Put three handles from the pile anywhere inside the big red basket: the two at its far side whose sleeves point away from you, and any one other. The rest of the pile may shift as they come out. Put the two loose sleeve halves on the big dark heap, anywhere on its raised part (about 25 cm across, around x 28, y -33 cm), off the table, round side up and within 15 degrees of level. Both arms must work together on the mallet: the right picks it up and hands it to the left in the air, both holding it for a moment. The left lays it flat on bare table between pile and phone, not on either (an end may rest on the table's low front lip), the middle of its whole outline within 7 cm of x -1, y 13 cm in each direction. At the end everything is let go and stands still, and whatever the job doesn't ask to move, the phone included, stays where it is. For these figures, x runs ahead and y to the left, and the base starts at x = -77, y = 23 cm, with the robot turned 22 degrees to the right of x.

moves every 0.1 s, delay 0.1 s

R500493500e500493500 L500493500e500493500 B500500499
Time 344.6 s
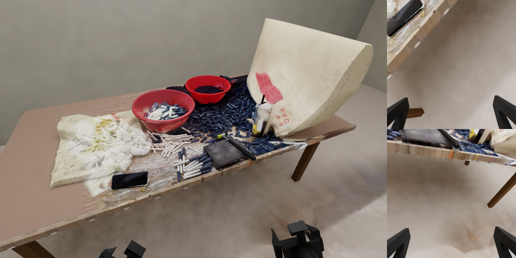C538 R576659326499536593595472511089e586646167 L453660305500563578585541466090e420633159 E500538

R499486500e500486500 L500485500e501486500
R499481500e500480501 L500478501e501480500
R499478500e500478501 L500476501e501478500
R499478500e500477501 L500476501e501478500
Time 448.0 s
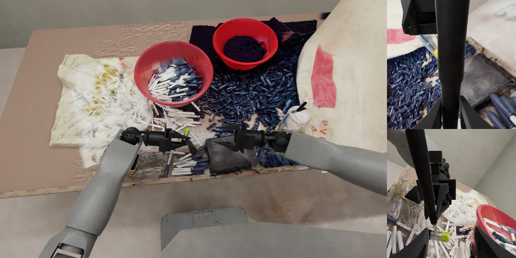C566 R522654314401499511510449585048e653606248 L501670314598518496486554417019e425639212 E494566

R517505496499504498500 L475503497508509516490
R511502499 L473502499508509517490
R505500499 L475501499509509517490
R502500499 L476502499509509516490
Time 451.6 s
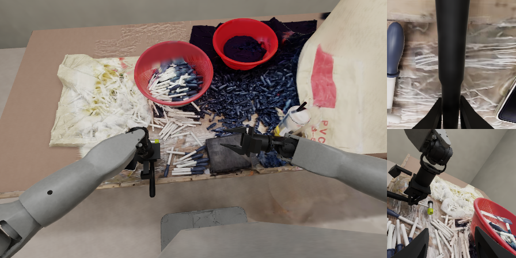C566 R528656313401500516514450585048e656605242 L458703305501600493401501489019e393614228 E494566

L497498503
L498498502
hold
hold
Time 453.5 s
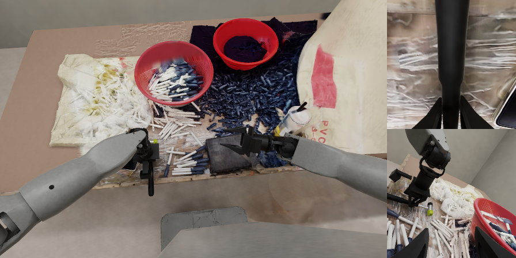C566 R528656313401500516514450585049e656606242 L456707306500600494401499489019e391611233 E494566

hold
L502501499
L501501498500500500514
L501501498500500500513
L501501499500500500511
L500501498
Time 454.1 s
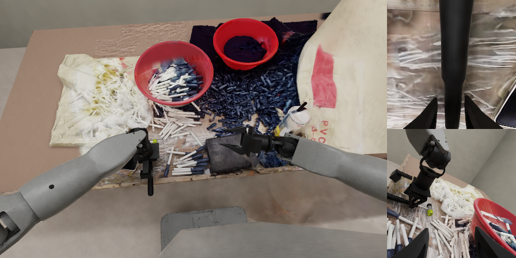C566 R528656313401500516514450585049e656606242 L456707307499600495401499488029e391611233 E494566

L501493498499499500500e494491505
L501484498500497499500e492487504
L500466503501494499500
L498453504501491500500
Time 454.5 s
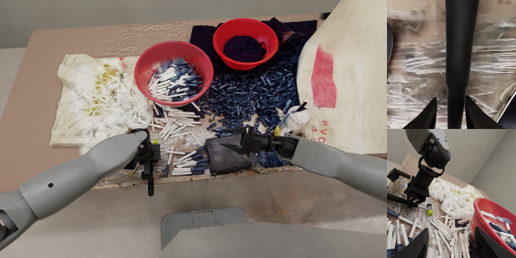C566 R528656313401500516514450585049e656606242 L457705305500600494401499486030e390609234 E494566

L498452504500491500500
L500457502500492499500
L499466501500493500500
L499471500500495500500
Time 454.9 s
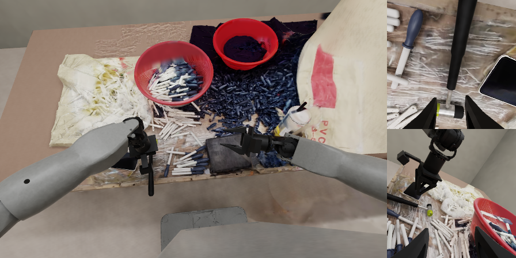C566 R528656313401500516514450585049e656606242 L457686307501600494404499472030e385604234 E494566

L499479500501497500500
L499484500501497500500
L498492499
L499496499
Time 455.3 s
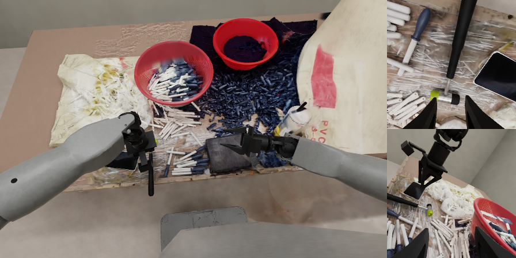C566 R528656313401500516514450585049e656606242 L457681307501600495405499469030e384602234 E494566

L500497499
L500497499
L500498499
hold
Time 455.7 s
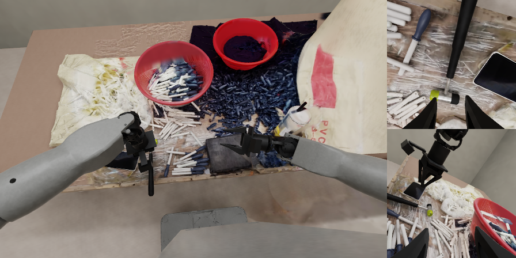C566 R528656313401500516514450585049e656606242 L457681307501600495405499468030e383601234 E494566

hold
hold
hold
hold
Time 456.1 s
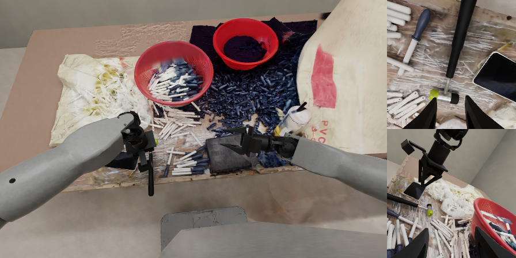C566 R528656313401500516514450585049e656606242 L457680307501600495405499468030e383601234 E494566

hold
hold
hold
hold
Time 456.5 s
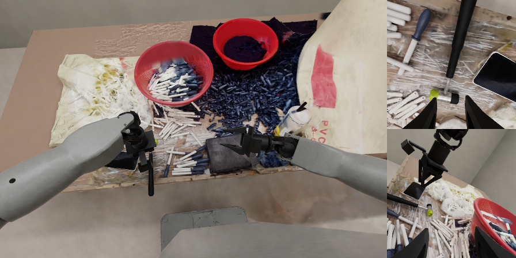C566 R528656313401500516514450585049e656606242 L457680307501600495405499468030e383601234 E494566

hold
hold
hold
hold
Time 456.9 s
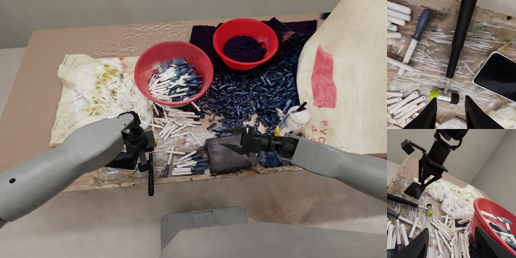C566 R528656313401500516514450585049e656606242 L457680307501600495405499468030e383601234 E494566

done
